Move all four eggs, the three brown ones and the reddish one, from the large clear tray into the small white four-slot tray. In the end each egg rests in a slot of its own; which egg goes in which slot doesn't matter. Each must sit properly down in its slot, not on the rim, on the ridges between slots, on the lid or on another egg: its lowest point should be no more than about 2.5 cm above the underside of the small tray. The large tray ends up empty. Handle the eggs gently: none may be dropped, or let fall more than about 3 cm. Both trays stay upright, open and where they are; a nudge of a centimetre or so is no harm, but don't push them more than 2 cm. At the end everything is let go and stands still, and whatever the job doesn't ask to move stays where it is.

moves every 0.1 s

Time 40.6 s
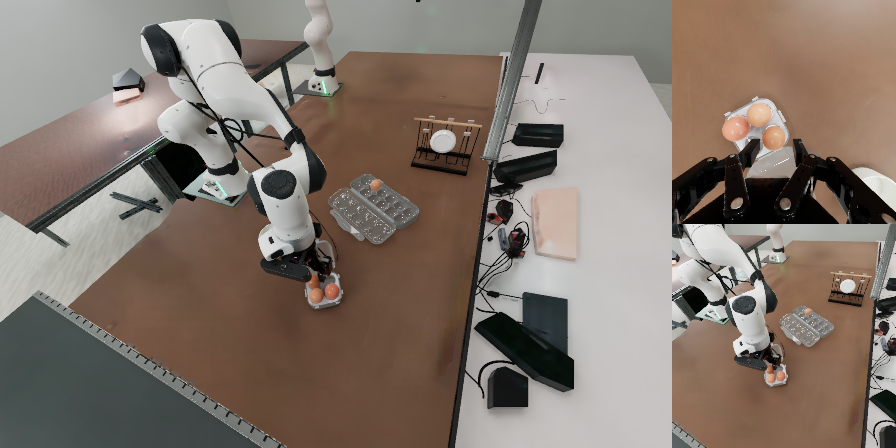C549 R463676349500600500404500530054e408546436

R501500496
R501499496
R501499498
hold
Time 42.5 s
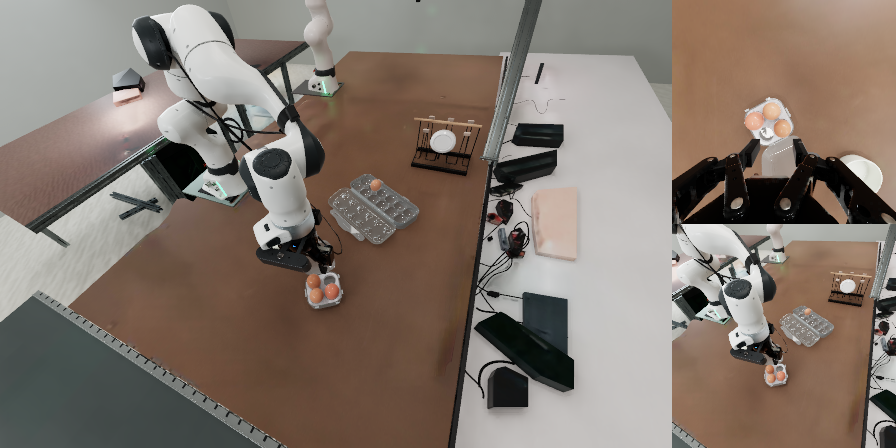C549 R467660349502600501404502530054e404541439

R520435556499511502509
R526458571499514502507
R527477580499515503500
R525492584499516503500
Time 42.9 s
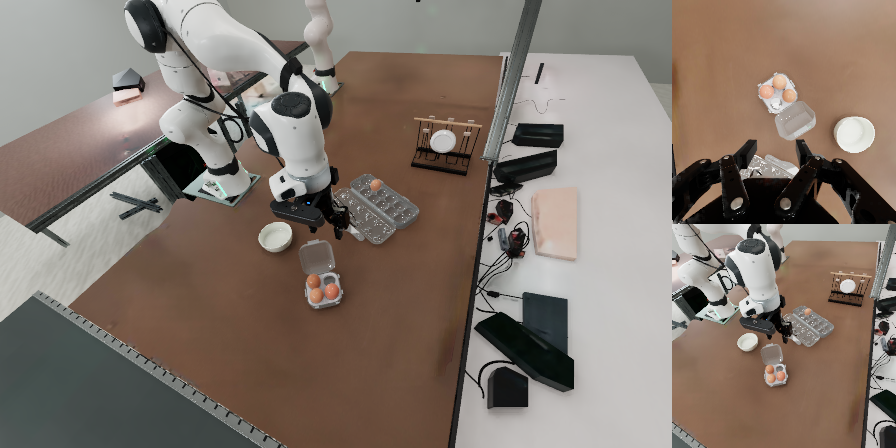C549 R479645367502600501408502539063e400534448

R524499583499516503500
R525500581499516502500
R526499579498517501500
R528498578497517501500
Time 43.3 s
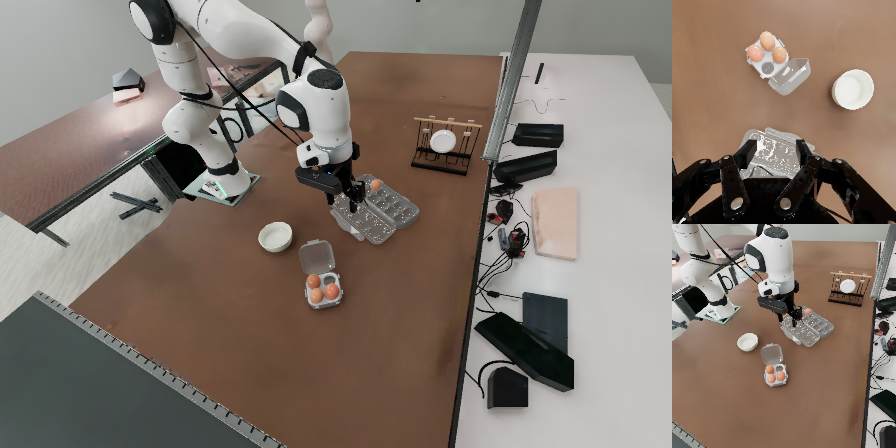C549 R490646392500600503414498552063e399532456

R529498576497517500500
R531498576497516500500
R532499574497516499500
R532499573496516499500
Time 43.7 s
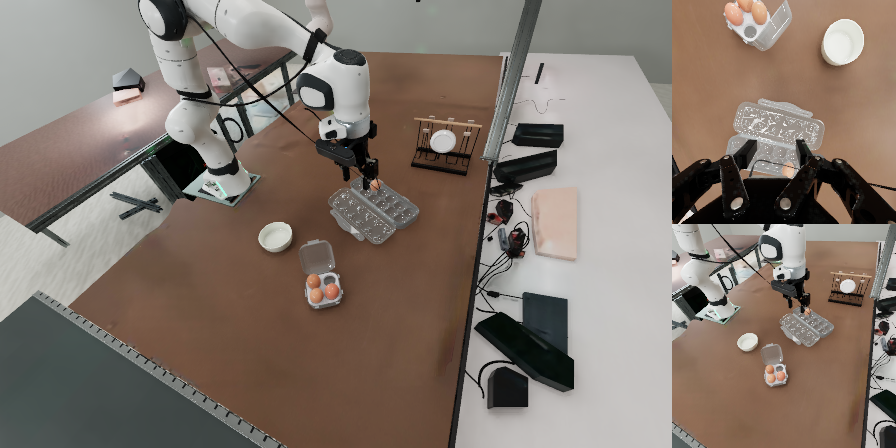C549 R502646417499600503422497563063e400531462

R533500572496517499500
R534507569496517499500
R536514567496516499500
R534533556496515500500
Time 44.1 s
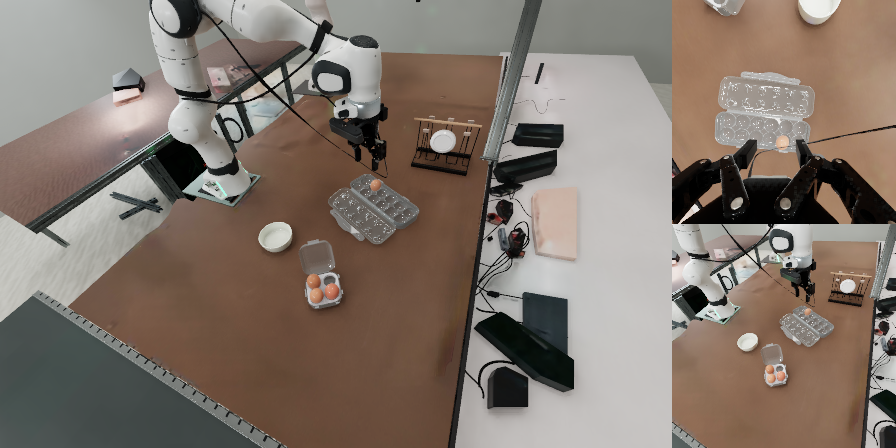C549 R511647440499600503431498573063e403532468

R534550548497514500500
R526561531497511500500
R521564518497509499500
R514552506498506499500
